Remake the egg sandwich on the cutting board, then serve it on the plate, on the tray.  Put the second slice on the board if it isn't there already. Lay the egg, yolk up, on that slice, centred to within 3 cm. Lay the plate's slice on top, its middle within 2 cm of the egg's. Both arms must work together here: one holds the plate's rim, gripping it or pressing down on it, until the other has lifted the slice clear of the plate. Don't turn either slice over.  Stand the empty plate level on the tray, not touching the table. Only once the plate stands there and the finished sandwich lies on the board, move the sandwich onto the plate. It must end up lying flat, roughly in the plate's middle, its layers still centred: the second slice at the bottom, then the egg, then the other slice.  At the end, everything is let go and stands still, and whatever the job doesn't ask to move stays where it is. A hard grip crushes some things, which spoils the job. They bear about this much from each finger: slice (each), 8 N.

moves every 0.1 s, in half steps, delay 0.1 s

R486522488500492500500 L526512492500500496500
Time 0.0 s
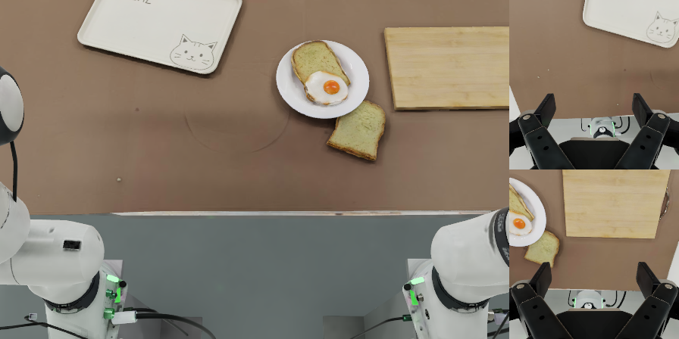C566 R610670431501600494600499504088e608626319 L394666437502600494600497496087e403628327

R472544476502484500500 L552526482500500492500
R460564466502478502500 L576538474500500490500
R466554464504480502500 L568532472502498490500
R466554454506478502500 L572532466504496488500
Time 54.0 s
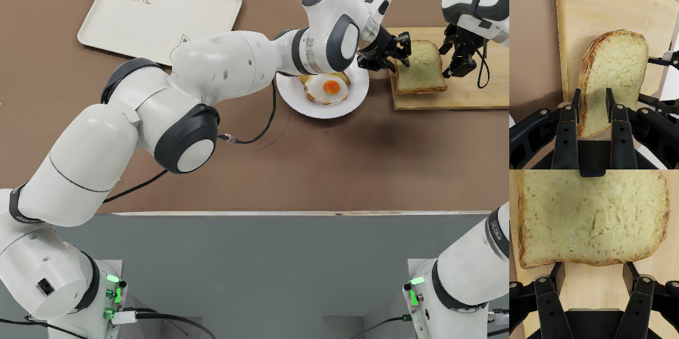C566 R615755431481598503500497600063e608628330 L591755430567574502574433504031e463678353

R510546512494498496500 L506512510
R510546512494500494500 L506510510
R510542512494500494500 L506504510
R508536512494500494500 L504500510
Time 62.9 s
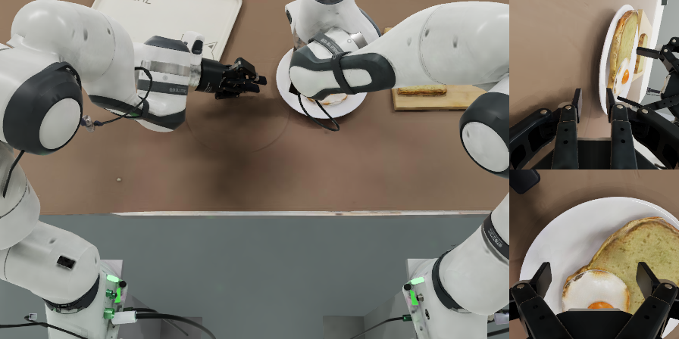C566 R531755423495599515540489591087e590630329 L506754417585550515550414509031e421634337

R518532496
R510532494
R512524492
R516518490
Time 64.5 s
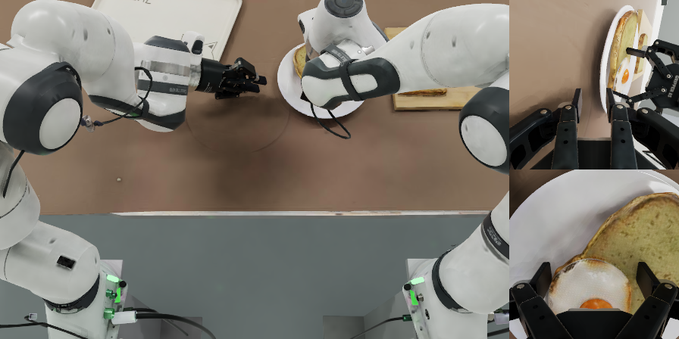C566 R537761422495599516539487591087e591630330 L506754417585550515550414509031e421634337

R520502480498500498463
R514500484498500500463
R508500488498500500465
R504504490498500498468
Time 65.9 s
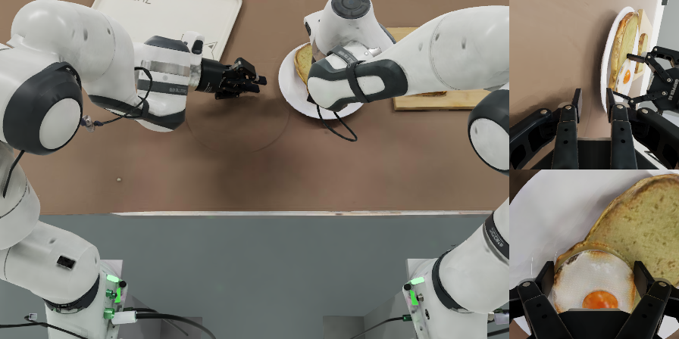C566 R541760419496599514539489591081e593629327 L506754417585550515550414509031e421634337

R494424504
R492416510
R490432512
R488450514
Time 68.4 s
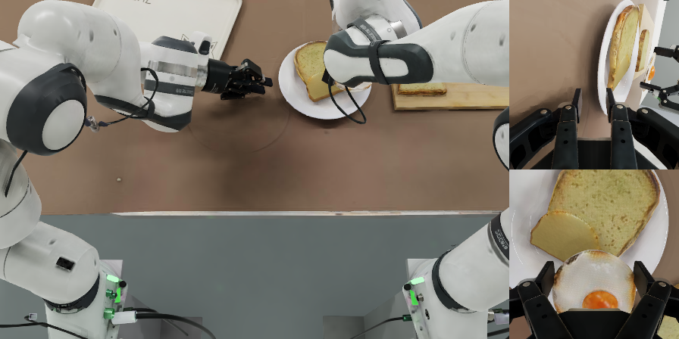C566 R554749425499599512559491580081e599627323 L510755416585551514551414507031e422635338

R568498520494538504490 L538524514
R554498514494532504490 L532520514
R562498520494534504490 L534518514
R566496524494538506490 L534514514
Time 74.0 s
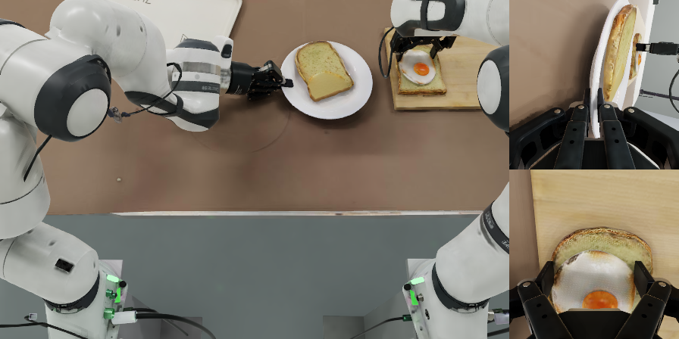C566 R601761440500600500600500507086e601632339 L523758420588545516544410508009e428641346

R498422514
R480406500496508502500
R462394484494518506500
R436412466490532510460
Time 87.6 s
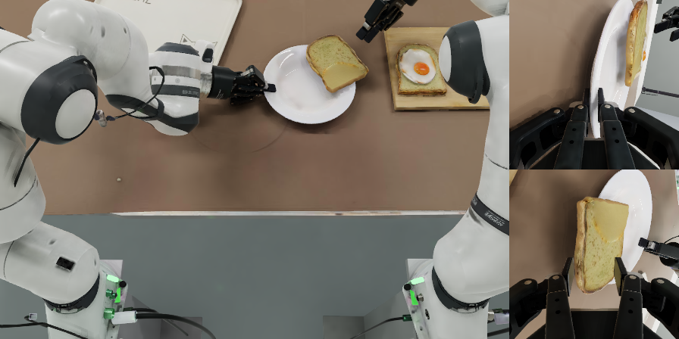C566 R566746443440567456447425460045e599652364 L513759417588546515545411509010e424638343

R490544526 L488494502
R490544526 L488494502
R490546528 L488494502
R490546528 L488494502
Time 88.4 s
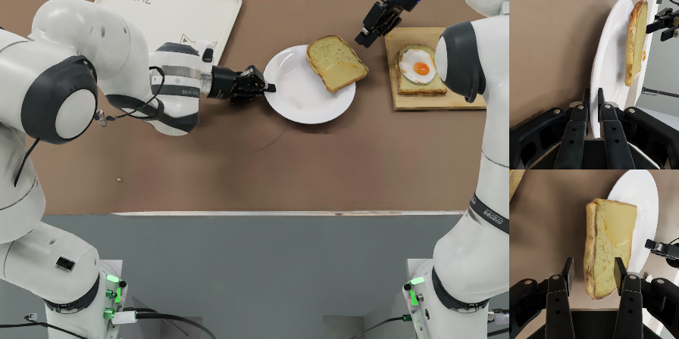C566 R566749443440566456446425461045e599654366 L513759417588546515545411509010e424638343

R488528526 L488494502
R490528526 L490494502
R490528522 L490494502
R494522516 L488494502
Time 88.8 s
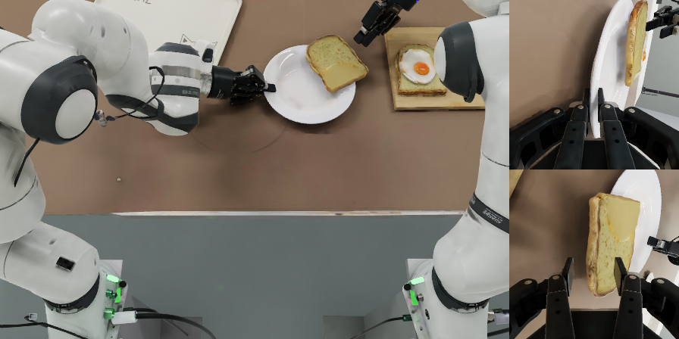C566 R565751445439567457446425461045e598655367 L513759417588546515545411509010e424638343

R496514508 L490494502
R500504504 L490494502
R502496500 L488494502
R504492498 L490494502
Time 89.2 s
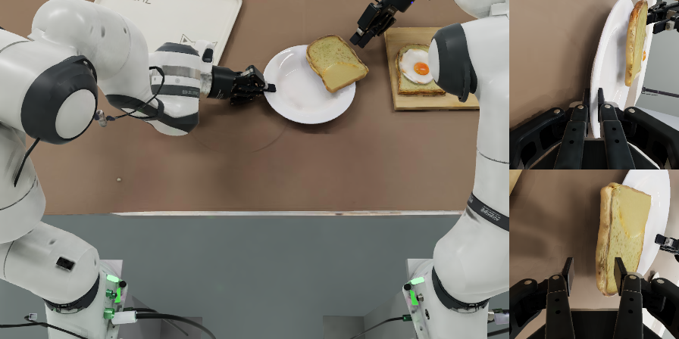C566 R564754447440567456446426461045e598658369 L513759417588546515545411509010e424638343

R504492496 L490494502
R502494494 L490494502
R500494492 L490494502
R498494492 L490494502
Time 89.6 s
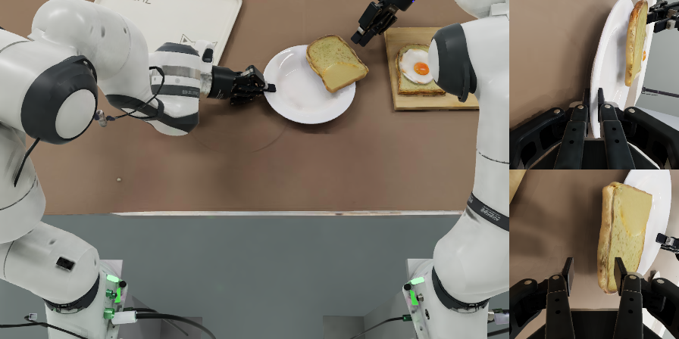C566 R564753447440567457446426460045e598658369 L512759417588546515545411509010e424638343

R498494492 L490494502
R500494492 L490494502
R500494492 L492496502
R502494492 L492496504
R502496492 L492496504
R502500494 L492496504
R500502494 L492496504
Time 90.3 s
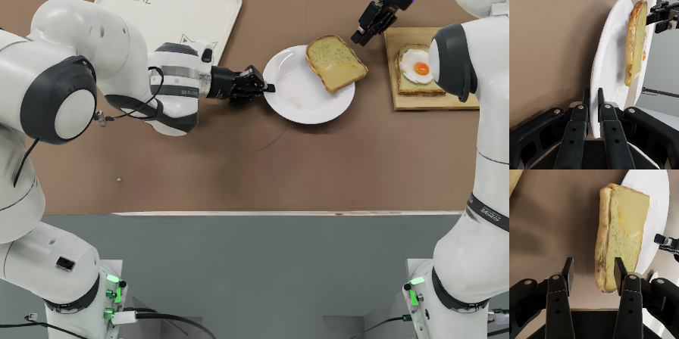C566 R564753447440567456446426460045e598657368 L512759417588546515545411509010e424637343

R500502498 L492496504
L492496504
L492496504
L492496504
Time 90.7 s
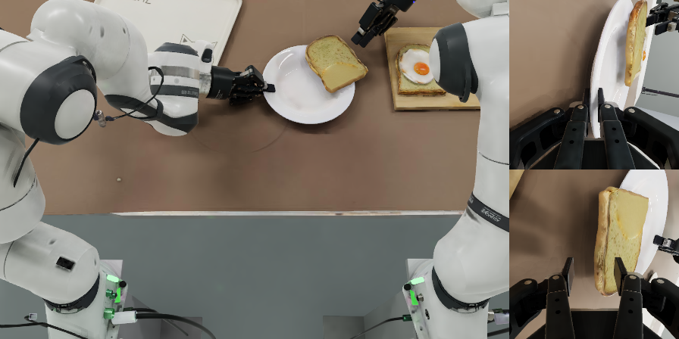C566 R564753446440567456446426461045e598656367 L512759417588546515545411509010e424637343

R502500486500516500500 L492496504
R504500472500532500500 L492496504
R502508470498530502500 L492496504
R500510470494522506500 L492496504
R494514480492512508500 L492496504
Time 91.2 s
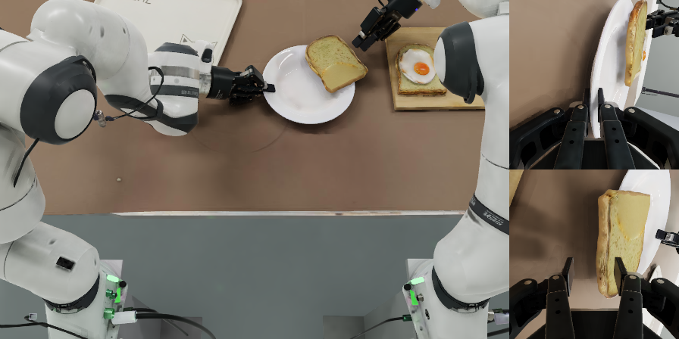C566 R565754443434565463444424467045e598653365 L512759417588546515545411509010e424637343

R490524494492508510500 L492496504
R488526500492504512500 L492496504
R484526502492502514500 L492496504
R480524500490500518500 L492496504
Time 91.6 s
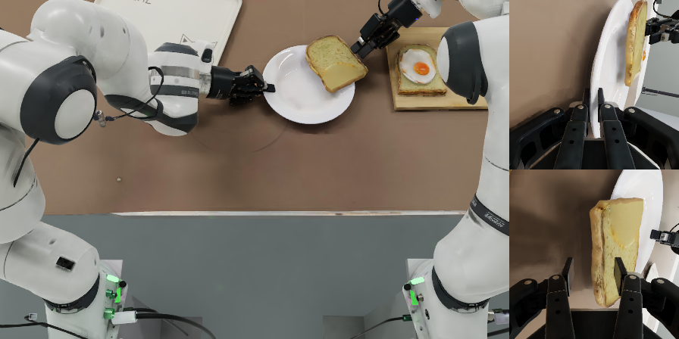C566 R563756440430561463446421471045e599652364 L512759417588546515545411509010e424637343

R476520500488500522500 L492496504
R476516500488500522500 L492496504
R476514502490500520500 L492496504
R478512504492500514500 L492496504
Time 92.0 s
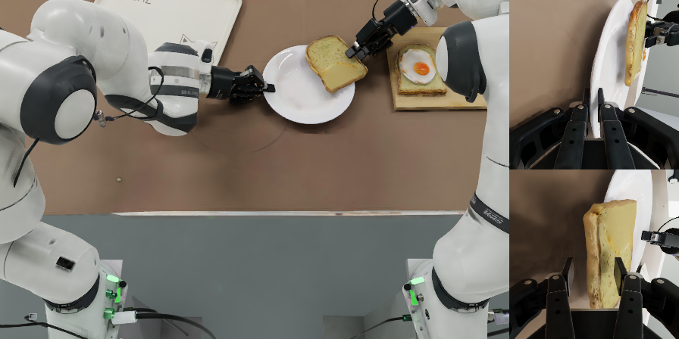C566 R559757437424552460454415476045e599654366 L512759417588546515545411509010e424637343

R476508506496500510500 L492496504
R476506506498498506500 L492496504
R476506502 L492496504
R484508504 L492496504
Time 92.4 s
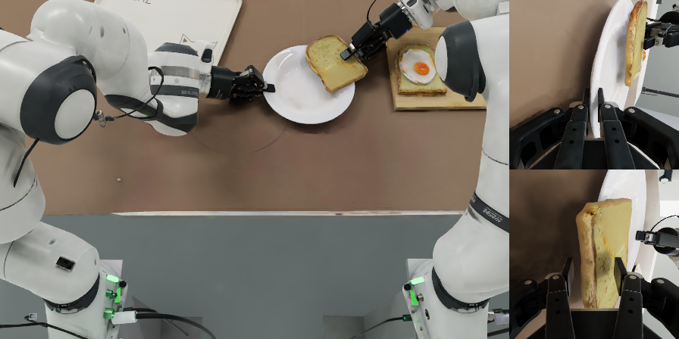C566 R556757436423549459457413477045e599655367 L512759417588546515545411509010e424637343

R490508506 L492496504
R494502508496502506500 L492496504
R496496508494502512500 L494496504
R496490508492500514500 L494496504
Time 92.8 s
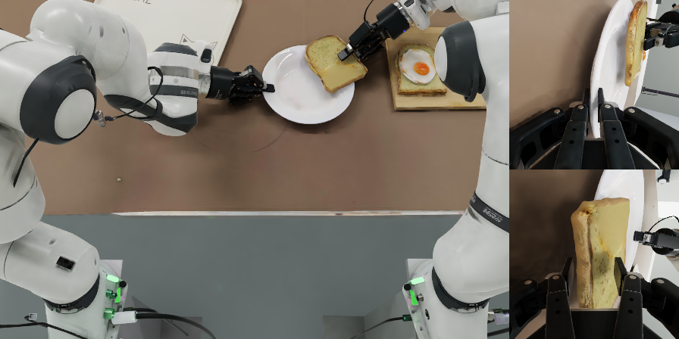C566 R554756436422547459458412478045e599655367 L512759417588545515544411509010e423637343

R500488508490500516500 L496496504
R502490512490500518500 L498496504
R502490516490500518500 L498496504
R502498518492500514500 L498496504
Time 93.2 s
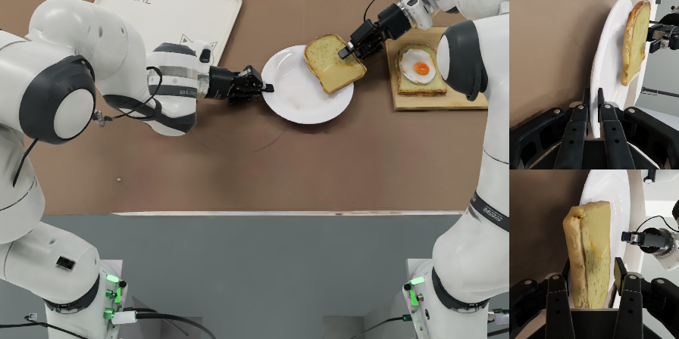C566 R554753434419540457464408482045e600656367 L511759417588545515544411509010e423637343

R502504520496498510500 L500496504
R500506520498498506500 L500496504
R498506522 L500496504
R498506522498498504469 L500496504
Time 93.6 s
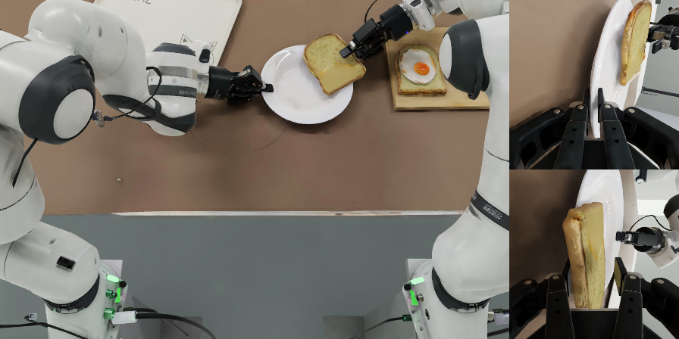C566 R555752434418538457467407483045e602657368 L511759417588545515545411508010e423637342

R498508520498498504469 L502496504
R500508520498498504472 L502496502
R498504516498498502489 L504498502
R500504514 L504498502
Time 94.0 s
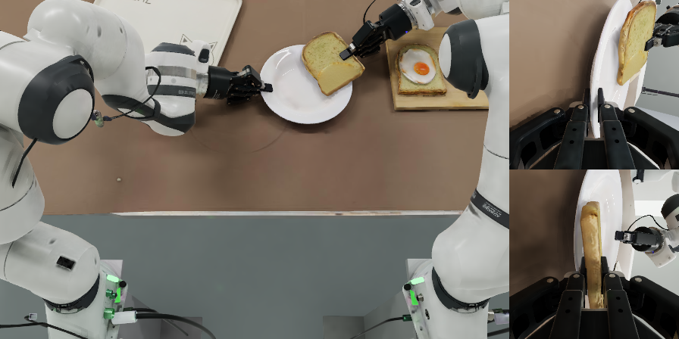C566 R554753436417535456469406483015e602659370 L511759417588545516545411508010e423637342

R500502510 L504498502
R500500508 L504498502
L504498502
L504498502
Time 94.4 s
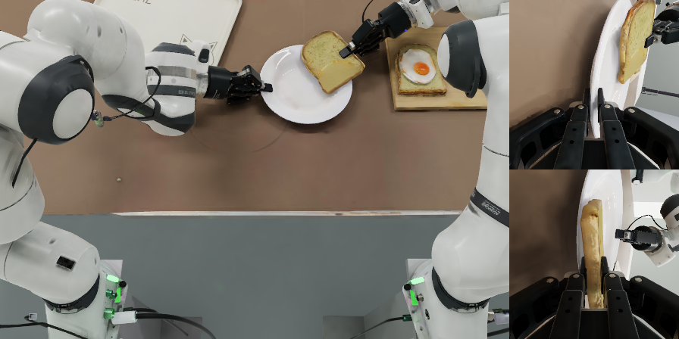C566 R554753437418535455470406483015e602661371 L511759417588545516545411508010e423637342

L504498502
L504498502
R502484498498502504500 L504498502
R502466498494502508500 L504498502
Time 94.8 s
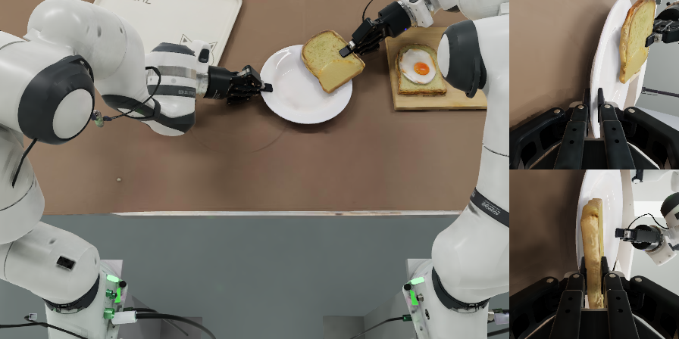C566 R554753437417535456469406484015e603661371 L511759417588545516545411508010e423637342

R504446498492502514500 L504498502
R504430498490500520500 L504498502
R506422498490500522500 L504498502
R506420496490500522500 L504498502
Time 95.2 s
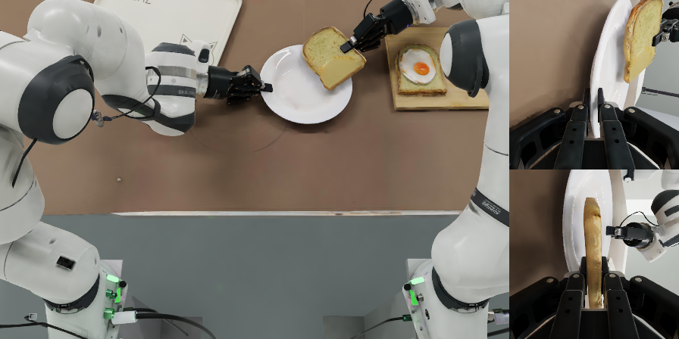C566 R555747438415529455474404487015e604661371 L511759417588545516545411508010e423637342

R504438494492498518500 L504498502
R500458492496498512500 L504498502
R498472490498498508500 L504498502
R496478490498498508500 L504498502
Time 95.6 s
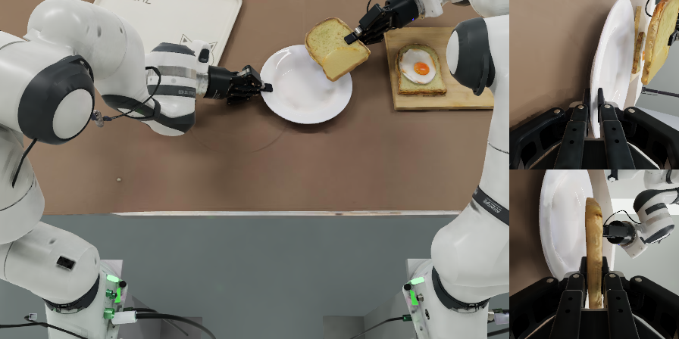C566 R556742439414524455478403489015e606661371 L511759417588545516545411508010e423637342

R496480490498498508500 L504498502
R496480490498498506500
R500484492
R500488494
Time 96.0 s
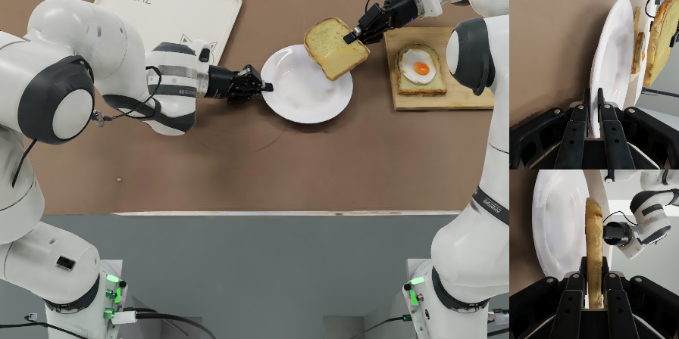C566 R555740438414522454481402490015e606661371 L511759417588545516545411508010e423637342

R502490496
R500492498
R500494498
hold
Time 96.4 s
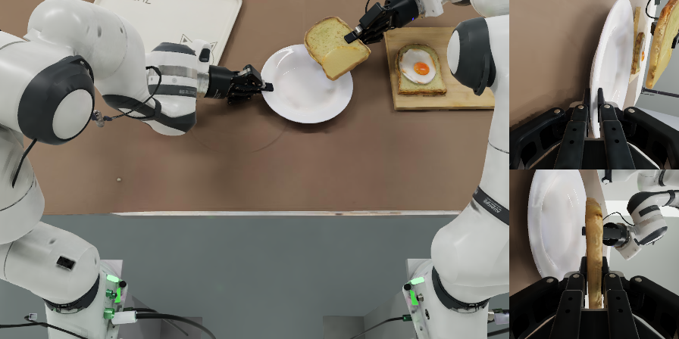C566 R555739438414521454481402490015e606660371 L511759417588545516544411508010e423637342

hold
hold
hold
R500504498
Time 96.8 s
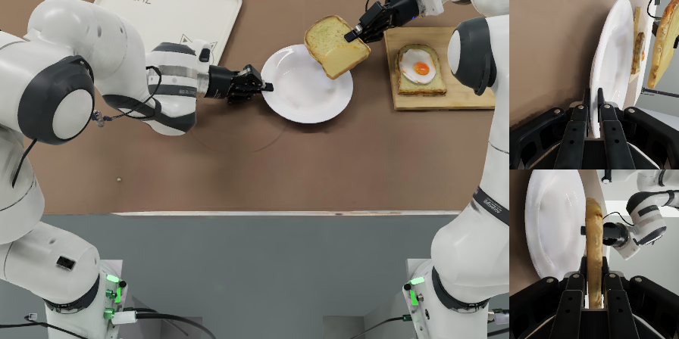C566 R555739437414521454482402490015e607660371 L511759417588545516544411508010e423637342

R500504498
R500504498
R500504498
R500504498
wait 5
R530500496500510500500 L500486500500500494491
R558500492500518500500 L500470500502500490491
R558498492500518500500 L500470500502500490491
R572494488502522502500 L498458498502502488491
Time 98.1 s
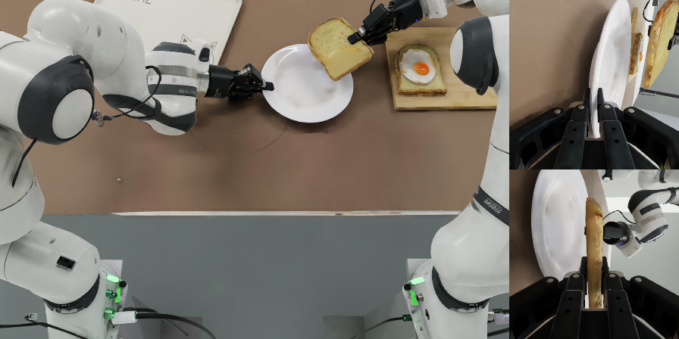C566 R560740437412521458480402493015e608658370 L512758417588544516543410509009e423637342

R578492486504524502500 L500444496504502484491
R558494488504520502500 L498444496504502486491
R564492488506522504500 L490434498504500484491
R570492488506524504500 L484426498504500482491
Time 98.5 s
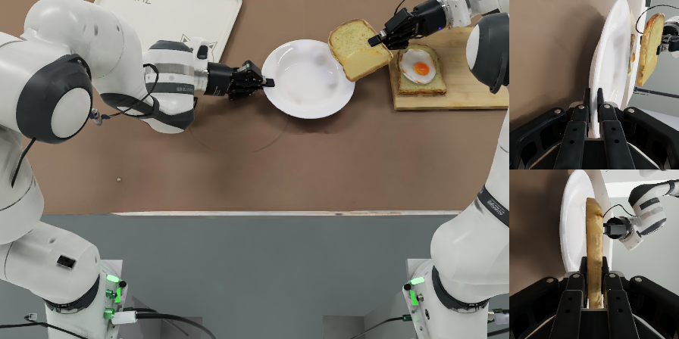C566 R571740435408521467479402496015e612654367 L512754419590540517539408508009e422637342

R554494492506520502500 L484434494504500484491
R562494492506522502500 L458446504502502488491
R566494492506524502500 L434458514502502492491
R556494494506520502500 L436466512502504494491
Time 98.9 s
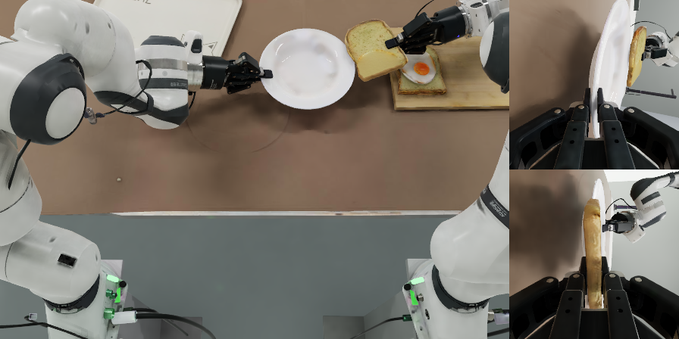C566 R581740433405521476479402498015e616651363 L509749422592535518534406507009e420636341

R564494492506522502500 L426470516500504494491
R570492492506524502500 L422472516498506496491
R560492496506520502500 L436474508498506496491
R566492494506522502500 L432476512496506496491
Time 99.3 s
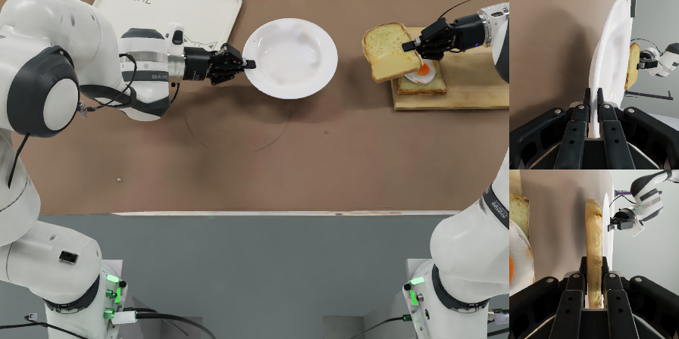C566 R591740432403521486479402500015e619649361 L498749428592534520534406505009e417636342

R572492496506524500500 L430476518496506496491
R560492496506522500500 L442476514496508496491
R560496496508522500500 L436476522496506496491
R560502496508520500500 L432478526496506496492
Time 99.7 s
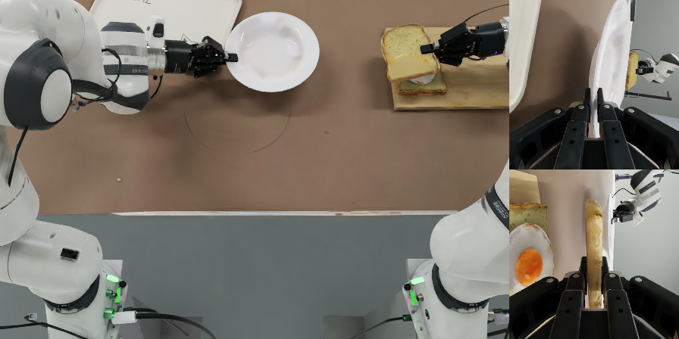C566 R600740430402521496479402503015e622647358 L488748433592534520534406505009e414636343

R548502498508516500500 L444482522496508496491
R534512502506512500500 L438486526496508496491
R518520506506508498500 L434490530494508496492
R508520508506504498500 L446492524494508496491
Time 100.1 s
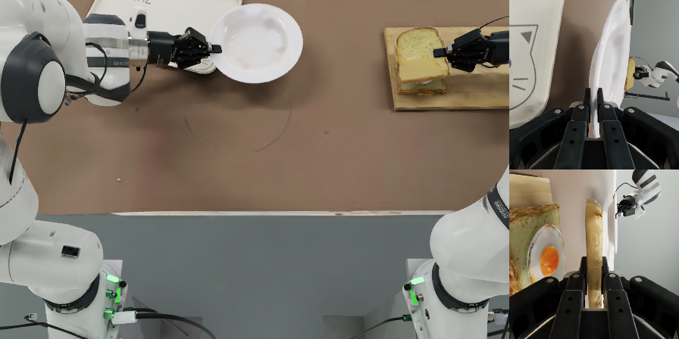C566 R606742429402521503479402504015e624646357 L478747438592534519534406504009e411636345

R504526510508502498500 L440492530494506496491
R504530510508502498500 L434492532494508496491
R502530512506502498500 L444490524494508496491
R502532512 L438490528494508496491
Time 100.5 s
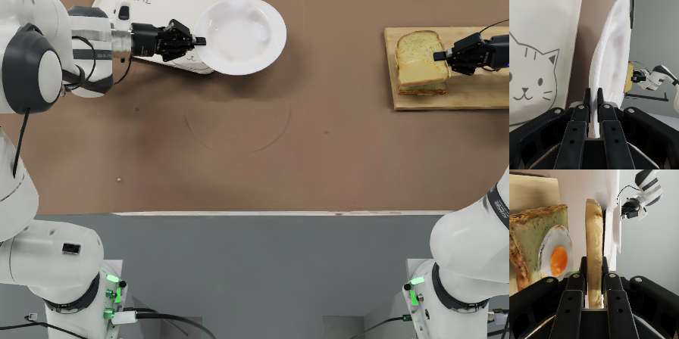C566 R607745428403523504478403504015e624646357 L468747444592534519533406505009e408638348

R502530514 L434490530494508496492
R502526514506500498500 L444490524494508498491
R504526514506500498500 L438490528494508498491
R504526514506498498500 L432492530494508498491
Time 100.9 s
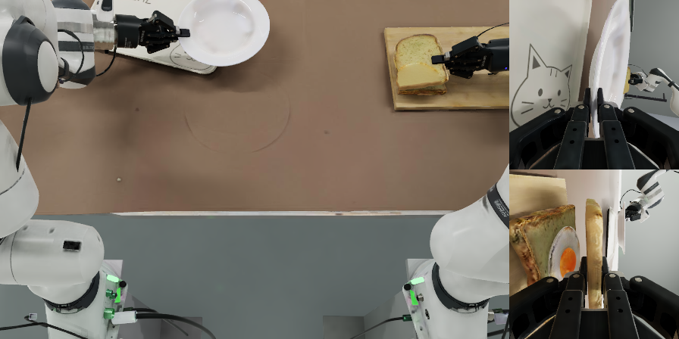C566 R606748428403523504477403504015e624647358 L459747450592534519533406504009e405641352

R504524514506498498500 L444492522494508496492
R504520514506498498500 L438492526494508496492
R504516514506498498500 L432494528494508496492
R504514516506498498500 L444492522494508498492
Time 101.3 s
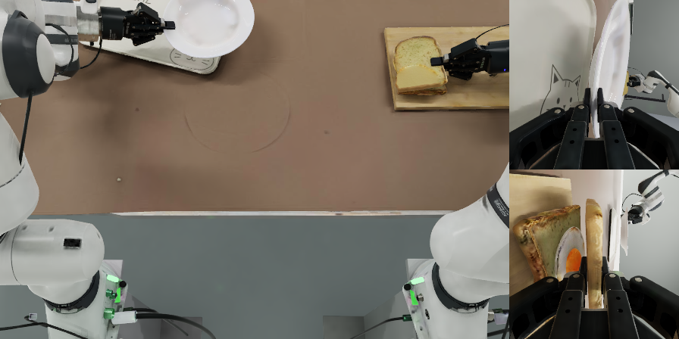C566 R606749428403524504477403504015e624648358 L449747456592533519533406504009e402644355

R504512516506498498500 L436492526492508498492
R504512514506498498500 L432492528492508498492
R504510514 L442492522492508498492
R504508512 L436492524494508498492
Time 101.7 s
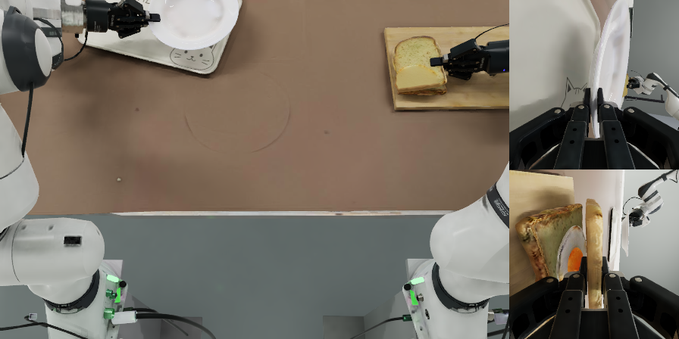C566 R606750429403524504476403502015e624648359 L440746462592533519533406504009e399647359

R504506510 L432494528494508498492
R504504506 L442494520492508498492
R514500502500500500515 L446504518492508500492
R524498498500500500515 L450514514492510502492
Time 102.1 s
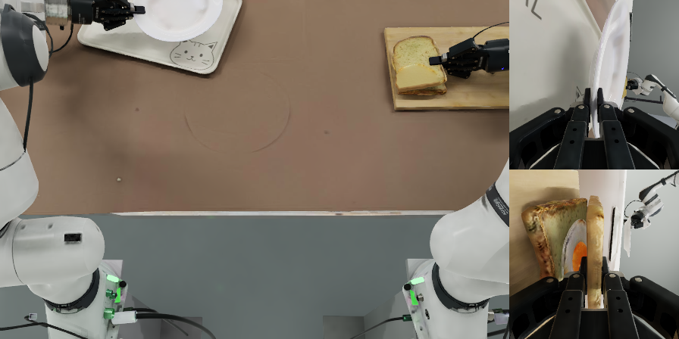C566 R607751430403525504475403501016e624649360 L430747467592533520533406503009e396651363

R532496496500500500513 L466524506492510504492
R538498494 L480528498490508504492
R538498490498500498500 L490528490490508506492
R538498488 L494526486490508508492
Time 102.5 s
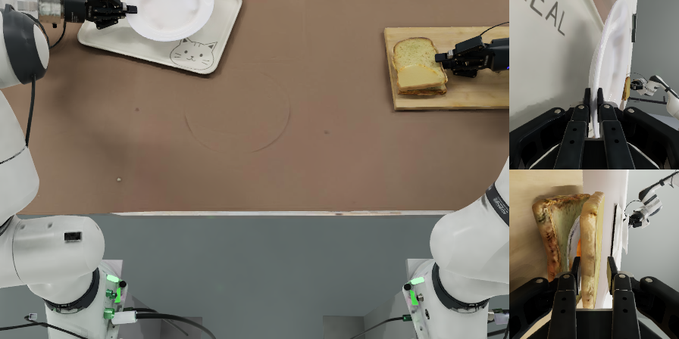C566 R611751431404526505474403501030e625650361 L426752470592535519535406504009e394655366

R538496486 L494522484490506512492
R538494484498496498500 L494520486490506514492
R540486482498494490500 L494514488490506516492
R540478480496494484500 L496510488490504514492
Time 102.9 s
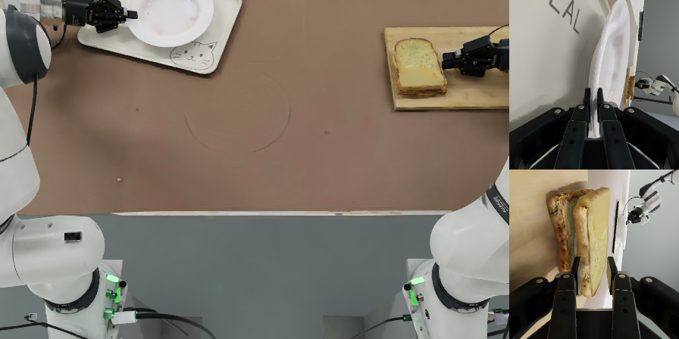C566 R616751432404527507473404501030e626651361 L426755469590539517539408505009e395656367

R534474478496492482500 L496506488492504512492
R528470478496494480500 L496502486492504510514
R520468476494496478500 L496500484492504510509
R514468476492496478500 L496498484492504508509
